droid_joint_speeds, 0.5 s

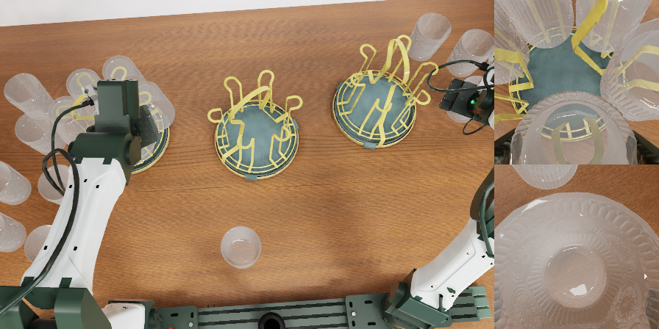R joints -29 116 75 -17 0 -1, 427 -482 66, 47 -26 -84, -47 -88 1, 93. L joints -5 84 61 -35 -17 -21, 370 264 169, 54 24 -81, 37 -93 -3, 69. Camera 15 32 903, 34 0 -94, -6 -100 -2

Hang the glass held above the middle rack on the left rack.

[0.00, 0.02, 0.00, 0.02, -0.01, -0.01, 0.00, -0.01, 0.00, -0.03, 0.03, 0.00, -0.01, 0.70]
